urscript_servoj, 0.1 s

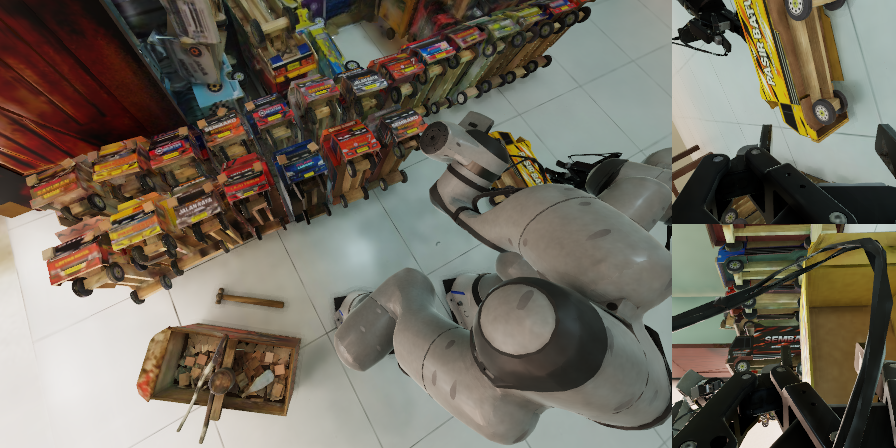R joints -47 64 -33 -81 82 50 119, 393 -589 129, 55 83 0, 1 -1 -100, 50. L joints -148 24 113 -143 -99 130 41, 396 -212 269, 15 -78 -61, 16 62 -76, 76. Camera 47 344 931, 28 -11 -95, -16 -99 7
servoj([-0.8254, 1.1199, -0.5765, -1.4105, 1.4336, 0.8703, 2.0758]) # right
rq_move(111) # right
servoj([-2.5877, 0.4221, 1.9690, -2.4935, -1.7333, 2.2641, 0.7073]) # left
rq_move(35) # left

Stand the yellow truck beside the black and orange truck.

servoj([-0.8180, 1.1129, -0.5775, -1.4261, 1.4345, 0.8764, 2.0733]) # right
servoj([-2.5863, 0.4173, 1.9660, -2.4929, -1.7391, 2.2693, 0.7123]) # left
